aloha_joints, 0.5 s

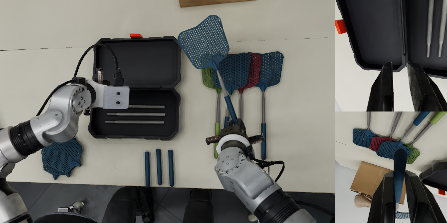R joints -98 -103 99 -38 -71 -30 36, 287 -223 131, 66 -6 -75, -21 94 -27, 12. L joints -104 50 -86 -2 -22 52 -50, 376 82 141, 40 -10 -91, -90 14 -41, 16. Camera 145 -201 864, 22 17 -96, 2 -98 -17
[-1.810, 0.873, -1.502, -0.042, -0.378, 0.902, -0.876, 0.20, -1.719, -1.804, 1.724, -0.660, -1.244, -0.521, 0.631, 0.14]

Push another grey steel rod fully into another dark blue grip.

[-1.669, 0.842, -1.453, 0.327, -0.488, 0.567, -1.083, 0.19, -1.617, -1.934, 1.832, -0.446, -1.221, -0.501, 0.251, 0.00]
